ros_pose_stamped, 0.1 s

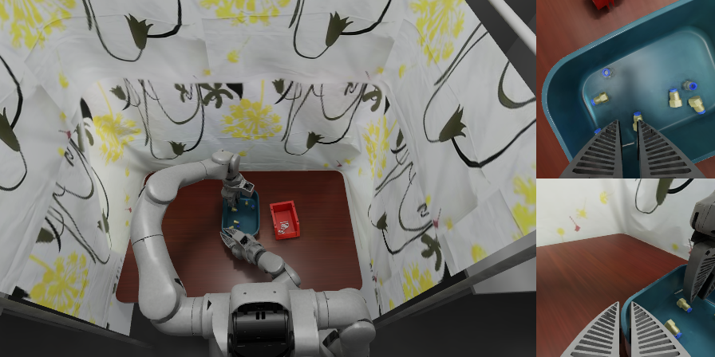R 402 145 62, 63 62 -46, 73 -68 9, 12. L 553 102 42, 0 0 -100, -90 43 0, 22. Camera -135 -3 1289, 55 -4 -83, -5 -100 1
right_pose: {position: {x: 0.4025, y: 0.1449, z: 0.0624}, orientation: {x: -0.774, y: -0.362, z: -0.490, w: 0.173}}
right_gripper: {position: 0.0123}
left_pose: {position: {x: 0.5527, y: 0.1017, z: 0.0422}, orientation: {x: 0.535, y: -0.845, z: 0.001, w: 0.001}}
left_gripper: {position: 0.0221}

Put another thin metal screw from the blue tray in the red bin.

right_pose: {position: {x: 0.4024, y: 0.1451, z: 0.0623}, orientation: {x: -0.774, y: -0.363, z: -0.490, w: 0.173}}
right_gripper: {position: 0.0084}
left_pose: {position: {x: 0.5592, y: 0.1047, z: 0.0402}, orientation: {x: 0.502, y: -0.865, z: 0.001, w: 0.001}}
left_gripper: {position: 0.0165}
